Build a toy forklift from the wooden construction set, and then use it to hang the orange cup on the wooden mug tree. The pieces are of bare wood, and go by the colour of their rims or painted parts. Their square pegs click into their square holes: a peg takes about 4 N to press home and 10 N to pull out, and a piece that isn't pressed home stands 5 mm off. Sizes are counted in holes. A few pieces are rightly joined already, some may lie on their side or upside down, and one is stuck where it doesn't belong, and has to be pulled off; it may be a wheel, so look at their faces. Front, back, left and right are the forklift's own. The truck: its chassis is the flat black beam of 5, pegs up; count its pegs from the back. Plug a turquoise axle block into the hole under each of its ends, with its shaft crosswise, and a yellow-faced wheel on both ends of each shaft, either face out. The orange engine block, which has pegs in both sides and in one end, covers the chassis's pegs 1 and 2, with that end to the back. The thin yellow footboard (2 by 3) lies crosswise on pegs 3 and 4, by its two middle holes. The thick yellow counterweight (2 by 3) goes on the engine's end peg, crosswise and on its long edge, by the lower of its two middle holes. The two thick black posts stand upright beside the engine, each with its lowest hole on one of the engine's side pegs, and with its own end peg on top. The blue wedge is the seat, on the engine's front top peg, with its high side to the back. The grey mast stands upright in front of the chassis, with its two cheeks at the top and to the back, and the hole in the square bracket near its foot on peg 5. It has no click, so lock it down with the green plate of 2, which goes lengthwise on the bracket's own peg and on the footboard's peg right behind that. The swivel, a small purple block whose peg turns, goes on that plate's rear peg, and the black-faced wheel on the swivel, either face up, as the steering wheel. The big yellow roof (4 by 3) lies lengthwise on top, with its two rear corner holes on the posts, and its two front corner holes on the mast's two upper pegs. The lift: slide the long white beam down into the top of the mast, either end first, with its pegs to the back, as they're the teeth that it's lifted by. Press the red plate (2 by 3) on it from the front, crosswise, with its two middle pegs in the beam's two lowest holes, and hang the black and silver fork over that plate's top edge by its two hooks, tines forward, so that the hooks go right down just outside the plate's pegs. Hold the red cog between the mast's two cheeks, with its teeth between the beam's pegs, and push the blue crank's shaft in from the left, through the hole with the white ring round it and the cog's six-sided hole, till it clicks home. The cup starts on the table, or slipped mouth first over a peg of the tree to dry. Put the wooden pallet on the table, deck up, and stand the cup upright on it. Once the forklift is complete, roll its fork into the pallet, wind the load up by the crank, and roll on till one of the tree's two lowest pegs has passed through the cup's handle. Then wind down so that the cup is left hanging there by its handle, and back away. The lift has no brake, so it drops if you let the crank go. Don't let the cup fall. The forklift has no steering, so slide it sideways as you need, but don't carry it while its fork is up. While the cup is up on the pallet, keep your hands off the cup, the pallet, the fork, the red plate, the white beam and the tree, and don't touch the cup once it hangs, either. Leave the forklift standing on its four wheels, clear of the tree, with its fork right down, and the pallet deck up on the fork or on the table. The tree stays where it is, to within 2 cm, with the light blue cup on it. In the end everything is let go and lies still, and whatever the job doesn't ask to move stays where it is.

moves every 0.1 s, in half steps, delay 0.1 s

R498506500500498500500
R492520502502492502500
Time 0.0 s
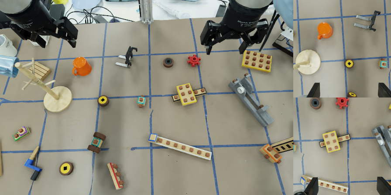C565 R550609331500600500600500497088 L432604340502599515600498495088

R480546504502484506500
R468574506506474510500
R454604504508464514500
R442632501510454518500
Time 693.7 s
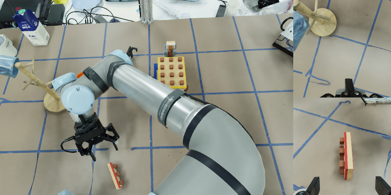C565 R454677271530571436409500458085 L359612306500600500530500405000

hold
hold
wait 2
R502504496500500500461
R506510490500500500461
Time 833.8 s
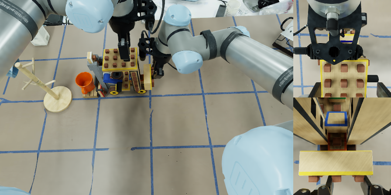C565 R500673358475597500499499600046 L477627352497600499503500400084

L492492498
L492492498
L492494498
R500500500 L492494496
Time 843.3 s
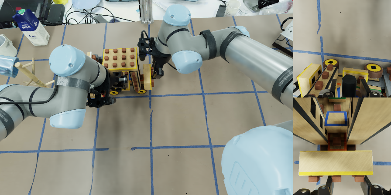C565 R500673358475597500499499600046 L466658334522594526403523498040

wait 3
L500500500500500500460
L500500500500500500460
L500500500500500500460
hold
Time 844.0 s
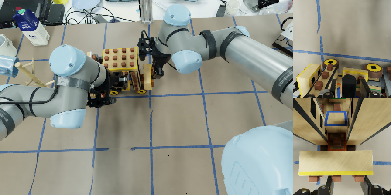C565 R500673358475597500499499600046 L466658334522594526403523498036

L500500500500500500468
L500500500500500500479
L500500500500500500479
L500500500500500500479
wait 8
L498506500
L494512500
L490518500
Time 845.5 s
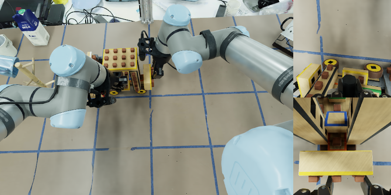C565 R500673358475597500499499600046 L466658334522594526403523498021

L486524498
L478526498
L474528498
L468528500
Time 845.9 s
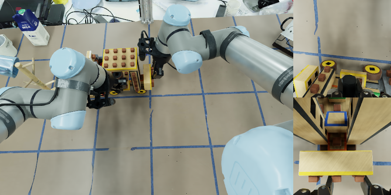C565 R500673358475597500499499600046 L465661334522594526403523498021

L464528500
L458526500
L454522500
L460516500
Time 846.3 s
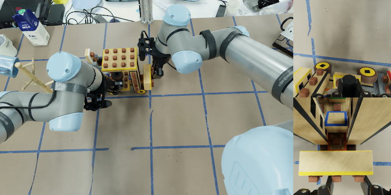C565 R500673358475597500499500600046 L461664333522594526403523498021

L460510500
L458504500
L462502500
L460496500
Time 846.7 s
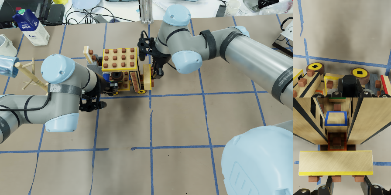C565 R500673358475597500499500600046 L456666333522594526403523498021

L458492500
L460490500
L460484500
L460478502
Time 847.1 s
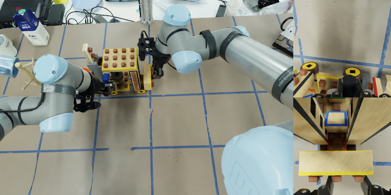C565 R500673358475597500499500600046 L452666333522594526403523498021

L464478502
L464472502
L466466500
L470466502
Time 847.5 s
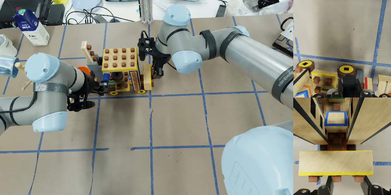C565 R500673358475597500499500600046 L447664333522594525403523498021

L474460502
L476458502
L480460502
L484456502
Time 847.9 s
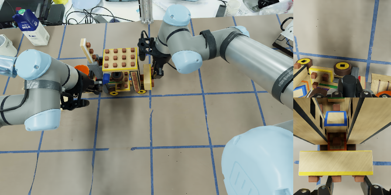C565 R500673358475597500499500600046 L444660333522594525403523498021

L488452504
L492458504
L496454504
L500452502
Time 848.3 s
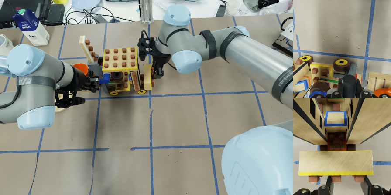C565 R500673358475597500499500600046 L442656333522594525403523498021

L502460502
L508458502
L512458502
L518456502
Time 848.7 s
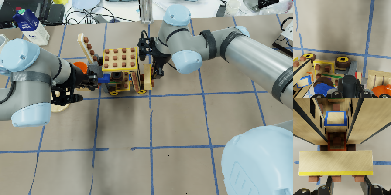C565 R500673358475597500499500600046 L443651333522594525403523498021

L520456502
L524460502
L524464502
L526470502
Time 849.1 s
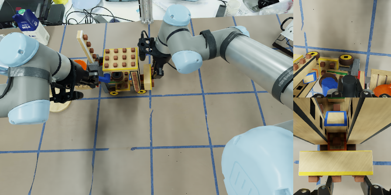C565 R500673358475597500499500600046 L445647333522594526403523498021

L526472502
R496496500 L516480502500500496490
R496492500500500496490 L506486502500500494490
R496492500 L502490500
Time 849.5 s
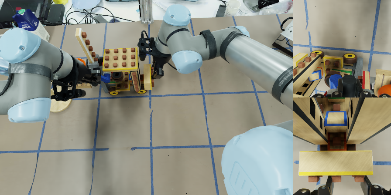C565 R500673358475597500499500600046 L447644333522594526403523498021

R494492502 L500492500
R494494504500498498490 L498494500502498498490
R494496506500496500490 L500496500
R496496508 L500496500502496500490
